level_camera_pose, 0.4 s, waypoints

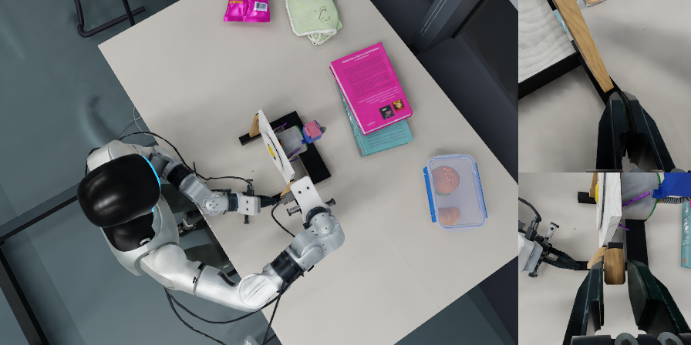R 100 1027 206, -24 70 67, 89 -11 44, 18. L 38 1199 212, 94 32 9, -1 30 -95, 0. Camera 1229, 0 97 24, 100 0 0
R525757302476570567589489544018 L509800303594532509499530405000

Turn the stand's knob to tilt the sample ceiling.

R518761298463570561589509544004 L508803304593536510498532405000
